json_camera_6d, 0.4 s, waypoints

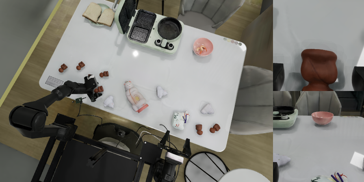R 203 228 730, 35 -89 30, 94 33 -11, 84. L -245 -11 934, 49 0 87, 37 91 -20, 62. Camera 944, 0 -21 -98
{"right": {"position": [0.203, 0.228, 0.730], "rotation": [-0.002, -0.325, -0.946, 0.938, 0.328, -0.115], "gripper": 0.084}, "left": {"position": [-0.245, -0.011, 0.934], "rotation": [0.793, -0.421, -0.441, 0.368, 0.907, -0.204], "gripper": 0.062}}

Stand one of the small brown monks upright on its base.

{"right": {"position": [0.203, 0.228, 0.730], "rotation": [-0.002, -0.325, -0.946, 0.938, 0.328, -0.115], "gripper": 0.084}, "left": {"position": [-0.243, -0.005, 0.945], "rotation": [0.805, -0.408, -0.431, 0.353, 0.913, -0.206], "gripper": 0.004}}
